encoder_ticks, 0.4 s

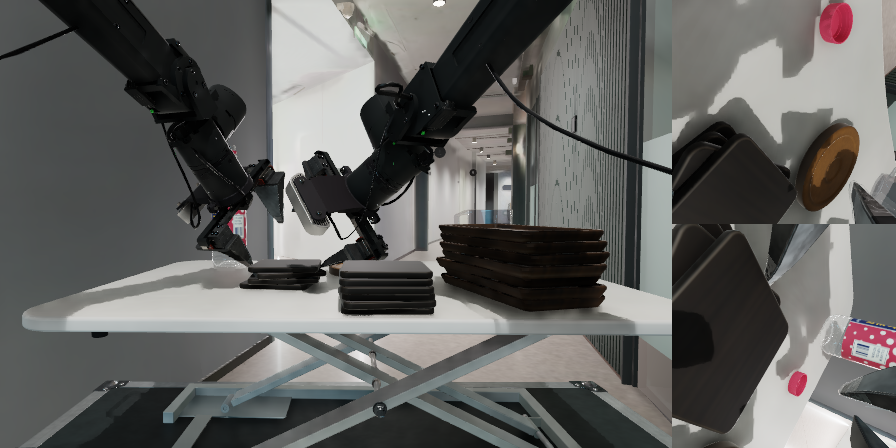R joints 24 141 115 -12 -24 -108, 570 27 70, 48 67 -57, 35 45 82, 88. L joints -16 136 116 -28 10 -78, 591 103 63, 57 -35 -75, 64 -38 67, 87. Camera -34 -10 107, 100 1 -4, 1 -100 0
2317,3651,3361,1914,1778,822,88,1868,3600,3368,1735,2163,1155,87

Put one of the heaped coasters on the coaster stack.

2326,3646,3358,1917,1760,817,88,1858,3598,3368,1737,2186,1159,88
